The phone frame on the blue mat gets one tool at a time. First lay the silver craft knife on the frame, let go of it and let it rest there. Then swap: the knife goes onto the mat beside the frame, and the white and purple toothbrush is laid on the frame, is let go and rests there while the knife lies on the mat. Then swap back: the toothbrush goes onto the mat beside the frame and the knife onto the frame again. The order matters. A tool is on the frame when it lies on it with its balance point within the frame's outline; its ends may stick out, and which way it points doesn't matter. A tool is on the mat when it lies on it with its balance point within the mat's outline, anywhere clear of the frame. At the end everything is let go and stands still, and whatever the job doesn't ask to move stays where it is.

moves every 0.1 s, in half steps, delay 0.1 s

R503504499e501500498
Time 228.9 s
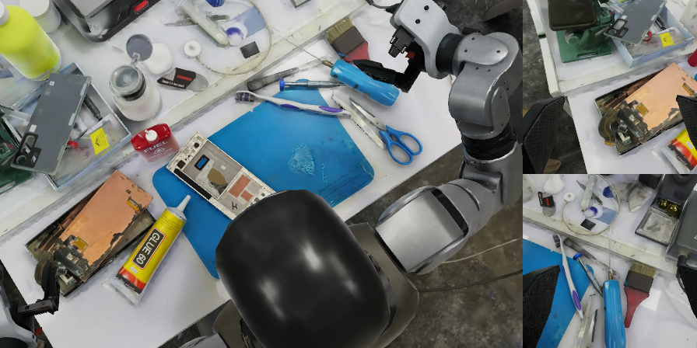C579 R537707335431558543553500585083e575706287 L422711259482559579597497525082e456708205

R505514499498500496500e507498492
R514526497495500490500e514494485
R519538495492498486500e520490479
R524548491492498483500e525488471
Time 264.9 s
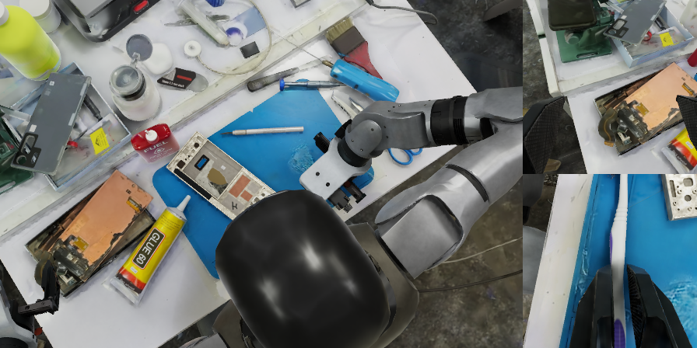C579 R521750289457581460430499572014e576684300 L422711259482559579597497524082e456708205

R511508493498500496516
R512508491
R509506494
R507504497
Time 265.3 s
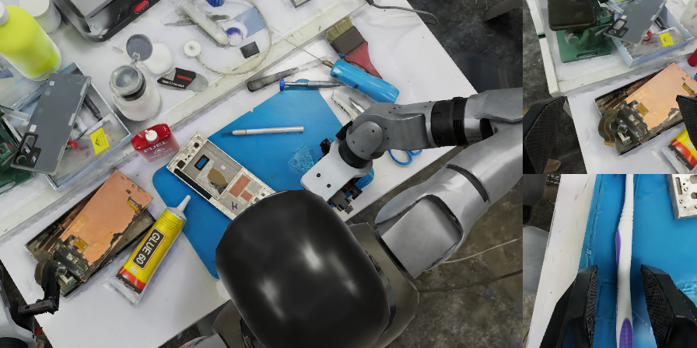C579 R522751288458581460430500572029e576684300 L422711259482559579597497524082e456708205

R504502498
R503490499
R502476501
R498452499
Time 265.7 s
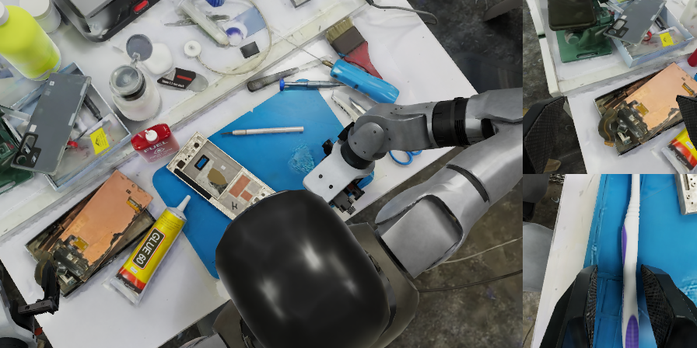C579 R523750288460582460430500571029e576682300 L422711259482559579597497524082e456708205

R492434498
R490450497
R491476495
R493492496
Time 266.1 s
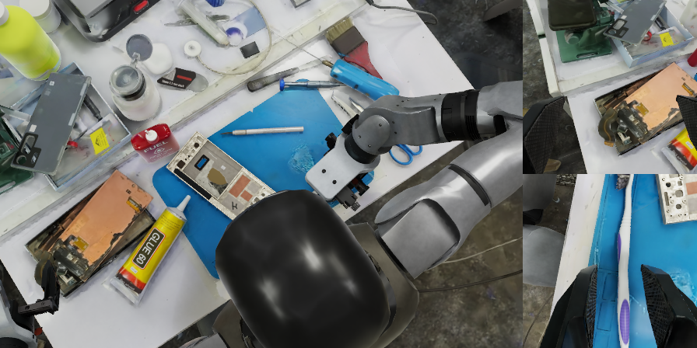C579 R523742288459582460430500572029e577676299 L422711259482559579597497524082e456708205

R496496500
R496496500
R497496501
hold
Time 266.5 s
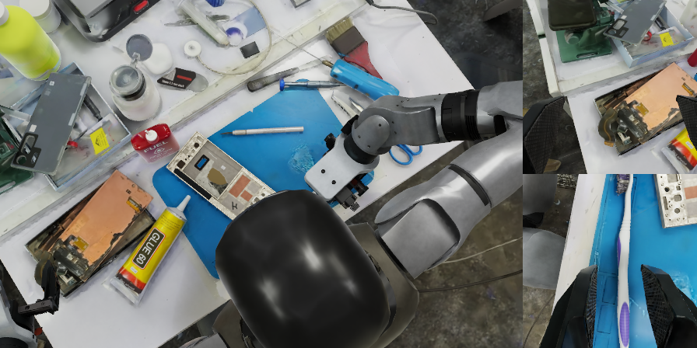C579 R523742288459582460430500572029e577676299 L422711259482559579597497524082e456708205

hold
hold
hold
R493500508500506500500e499504502
R473502528502520504500e494510506
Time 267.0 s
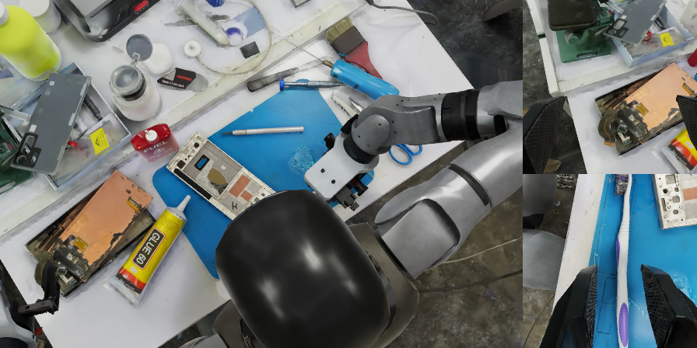C579 R522741288458582460431500572029e576676300 L422711259482559579597497524082e456708205

R451504557503540507500e488518512
R439506582501558505500e482524517
R440508595499570502500e478528522
R447510594497572498500e472526523
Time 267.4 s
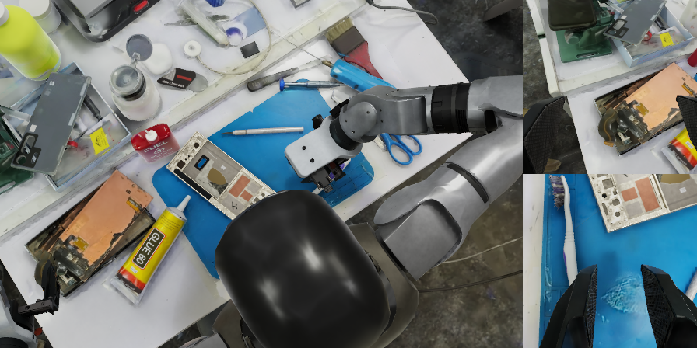C579 R511741300445580476454495589029e574680303 L422711259482559579597497524082e456708205

R457510586494566494500e468522525
R467510569494556491500e468518522
R479510550493542489500e472514518
R491508530494528491500e481508512
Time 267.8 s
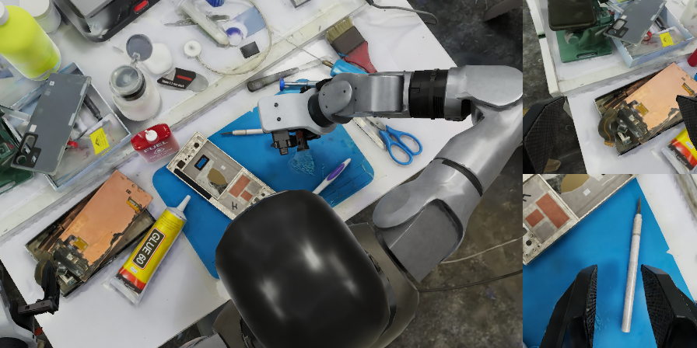C579 R504742312442581492486499599029e569683306 L422711259482559579597497524082e456708205

R499506518499514495500e491502506
R501502510501506498500
R498500508
R496498507
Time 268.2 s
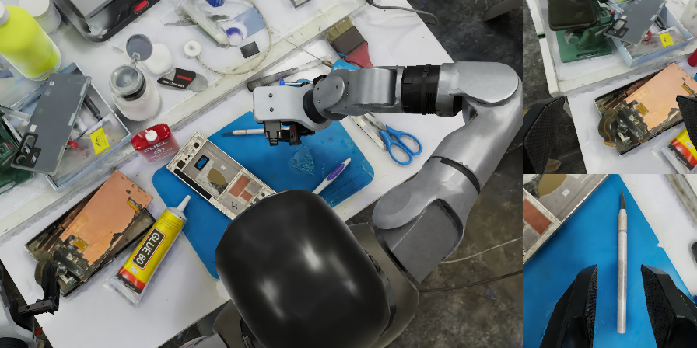C579 R504743313443582494492501600029e567684307 L422711259482559579597497524082e456708205

R496498507
R497498505
R498498503
hold
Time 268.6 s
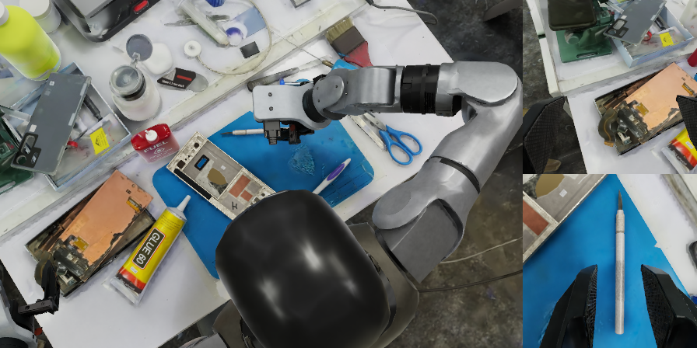C579 R503743313443582495492501600029e567684307 L422711259482559579597497524082e456708205

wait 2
R499514502
R498530503
R501542503500502500500
R505546503
R504536500
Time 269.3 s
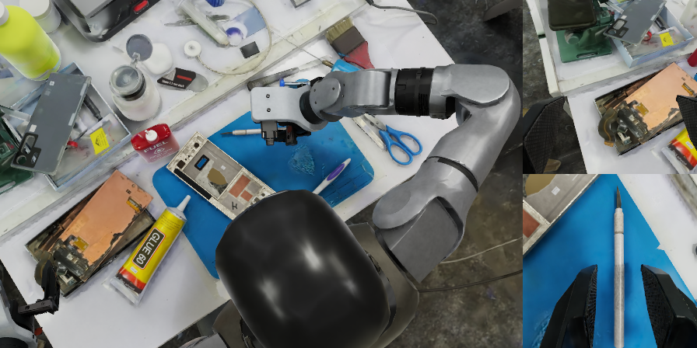C579 R503748314443582495494502600029e566687307 L422711259482559579597497524082e456708205

R504528500
R504518500
R505512499
R504508498501498498471
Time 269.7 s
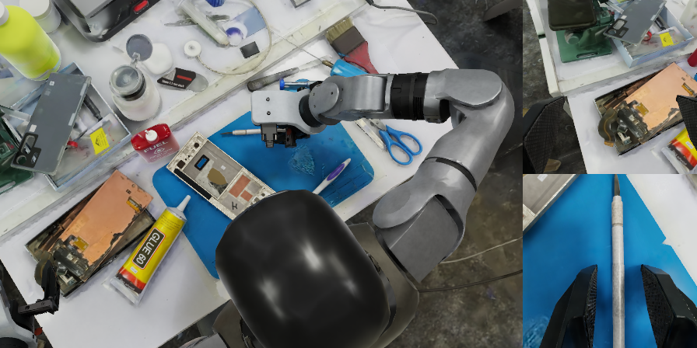C579 R503751314442582496494501600029e565690307 L422711259482559579597497524082e456708205

R505506496499498497470
R506506501502500497484
R508506502502502497493
R508506502502502497494
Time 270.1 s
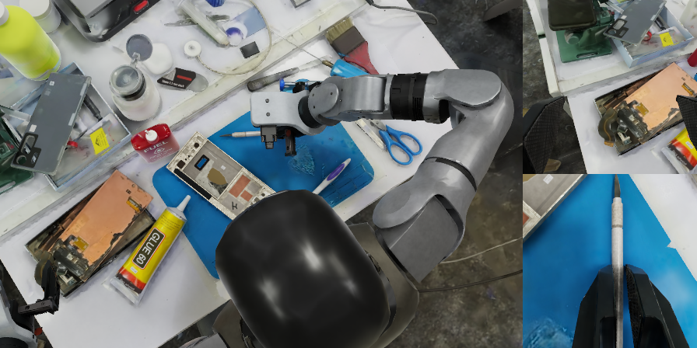C579 R502751313442581494493502600007e565690307 L422711259482559579597497524082e456708205

R506506501502500497494
R506494501
R508484502
R506464501
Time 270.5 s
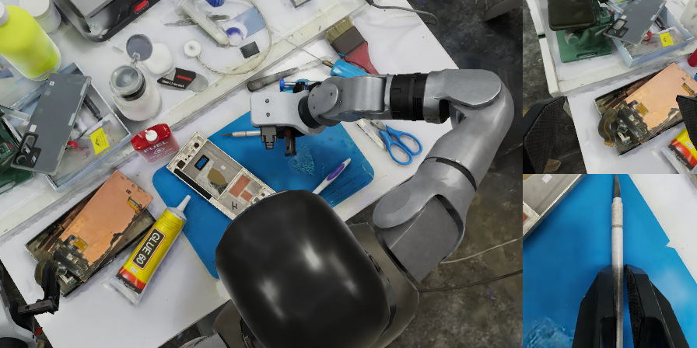C579 R504751315444583497493499600007e565688307 L422711259482559579597497524082e456708205

R497446493
R492458490
R493478489
R494492491
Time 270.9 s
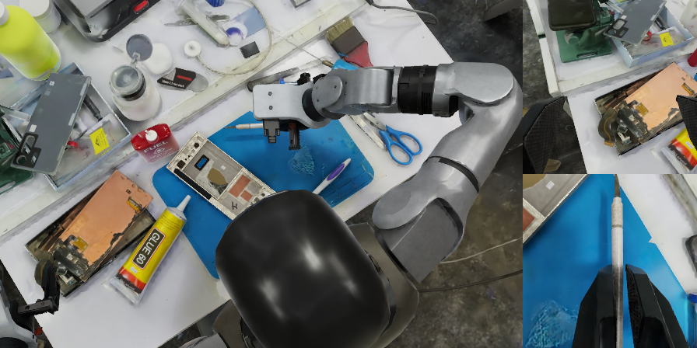C579 R504745315445583497494499600007e566685308 L422711259482559579597497524082e456708205

R494492494
R494494494
R494494494
R495494497
R497496498
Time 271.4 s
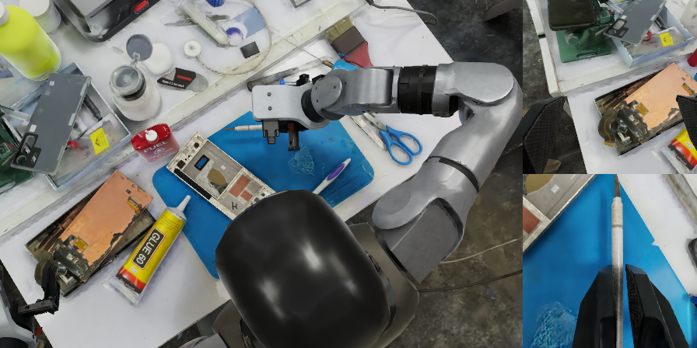C579 R503745314444583496493500600007e566685308 L422711259482559579597497524082e456708205

hold
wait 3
R483498482500504500494
R462498466
R449498448498506499494
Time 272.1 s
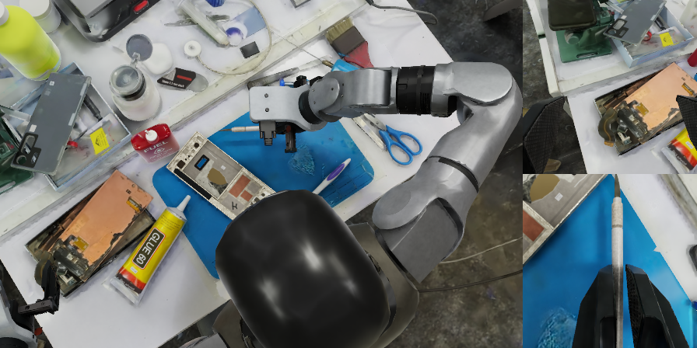C579 R501744312443582497494500600007e565686308 L422711259482559579597497524082e456708205

R447498445498508499494
R456498450499508497494
R455504451499506497494
R451508449499506497494
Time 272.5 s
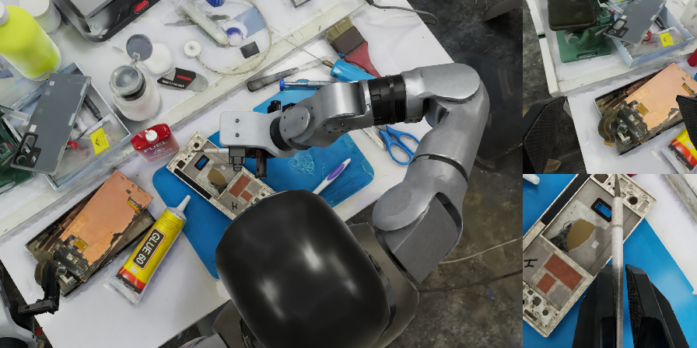C579 R490743302442582499499500600007e556693310 L422711259482559579597497524082e456708205

R462510458
R480524476500504496494
R488534486
R492532490
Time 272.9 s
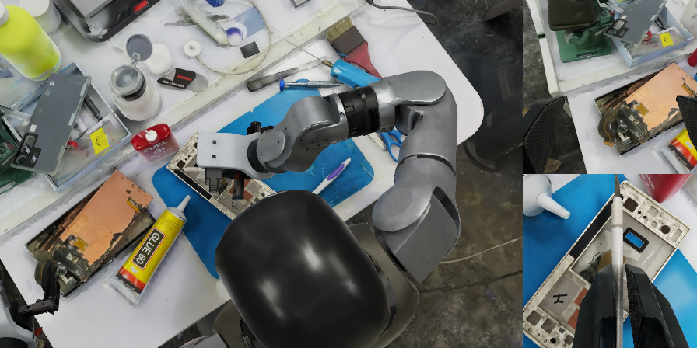C579 R484746295442582498501502600007e550698309 L422711259482559579597497524082e456708205

R498526499
R501518498
R500512496
R500510496
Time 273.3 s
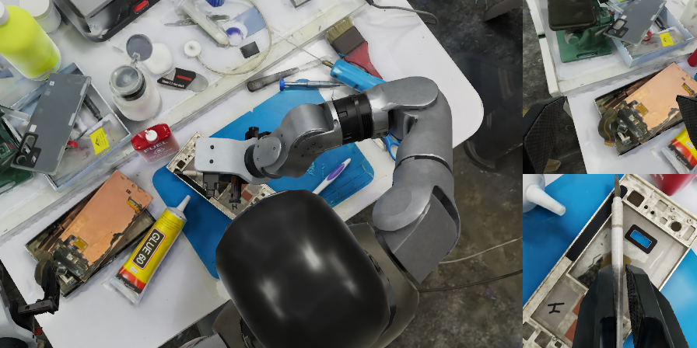C579 R484749296443582501502501600007e549700309 L422711259482559579597497524082e456708205

R500508496
R500506496501500498520
R499504495501500498520
R500504493500498500514
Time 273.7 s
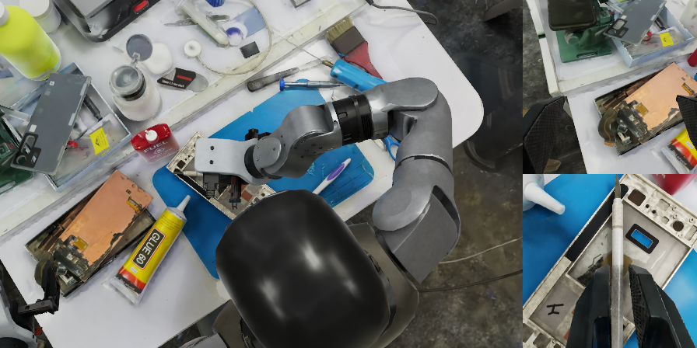C579 R483749296443582501502500600023e549701308 L422711259482559579597497524082e456708205

R501506494
R502504497
hold
hold
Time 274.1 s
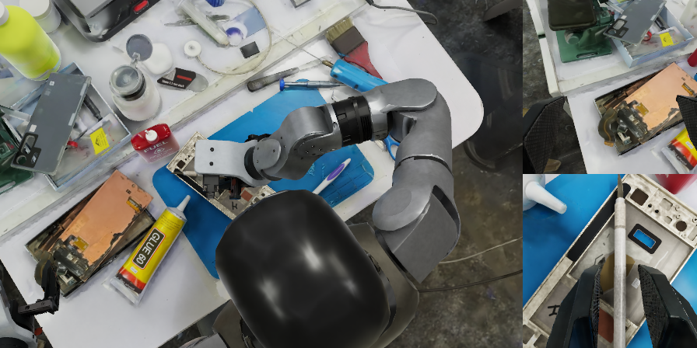C579 R483749296443582501502500600025e549701308 L422711259482559579597497524082e456708205

R501490498
R501478498
R508456498500500500540
R515440498499500502540
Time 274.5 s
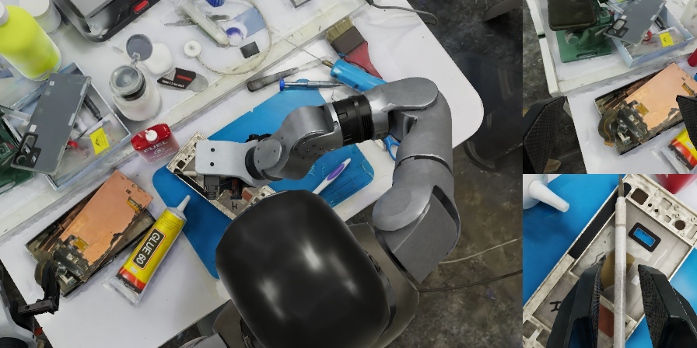C579 R484747296443582501502499600039e550699309 L422711259482559579597497524082e456708205

R531432495497500501540
R542428493497498501524
R529450492497498501512
R509474489
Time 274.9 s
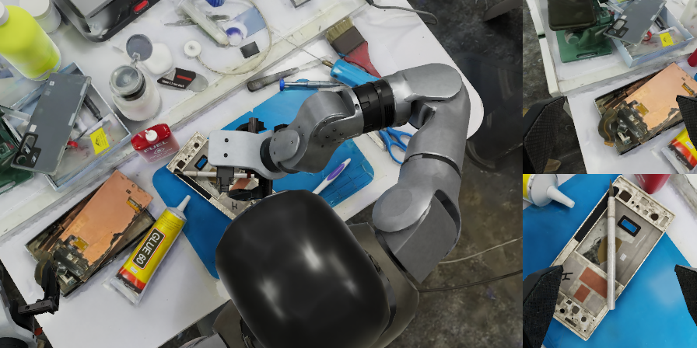C579 R491736297444583503502498600081e554694311 L422711259482559579597497524082e456708205

R498492492
R498496496
R498496499
R498496499
R498496499
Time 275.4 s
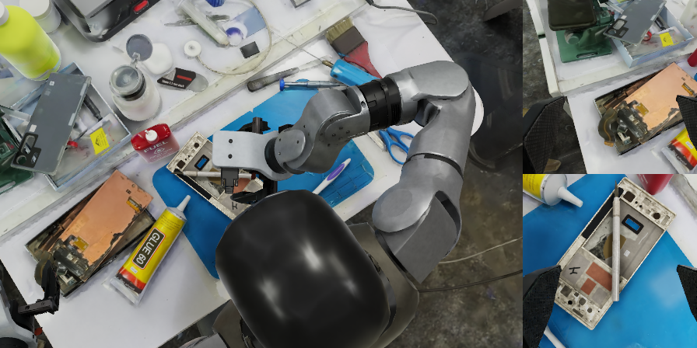C579 R491735295443582501501500600081e555692311 L422711259482559579597497524082e456708205

hold
hold
hold
hold
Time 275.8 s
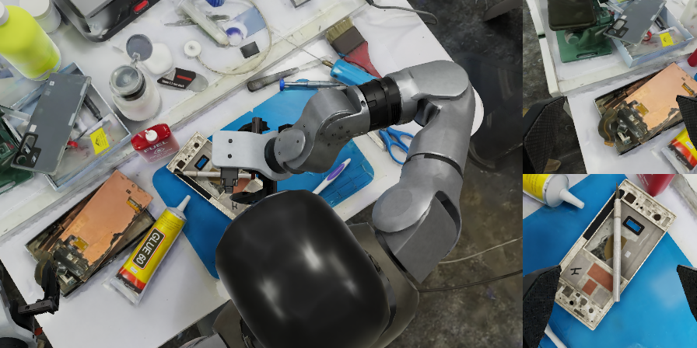C579 R490735295443582500501500600081e555692311 L422711259482559579597497524082e456708205

hold
hold
hold
hold
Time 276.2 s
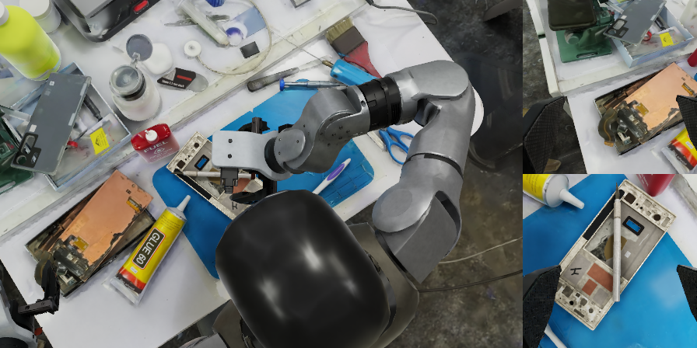C579 R490735295443582500501500600081e554692311 L422711259482559579597497524082e456708205

hold
hold
hold
hold
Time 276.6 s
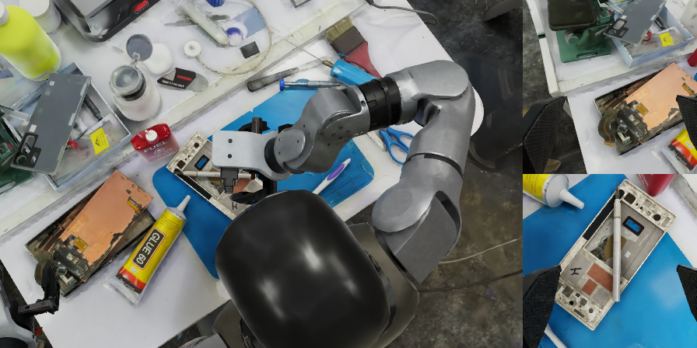C579 R490735295443582501501500600081e554692311 L422711259482559579597497524082e456708205

hold
hold
hold
hold
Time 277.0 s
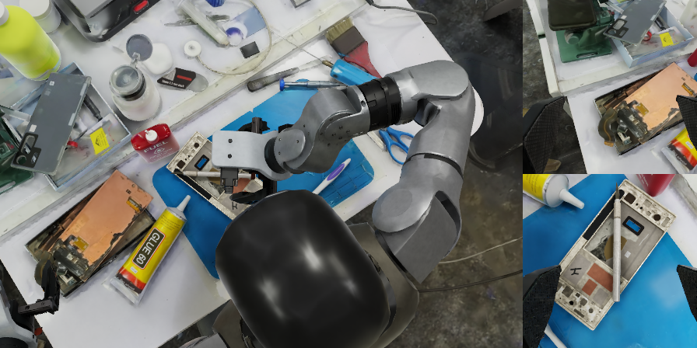C579 R490735295443582501501500600081e554692311 L422711259482559579597497524082e456708205

done
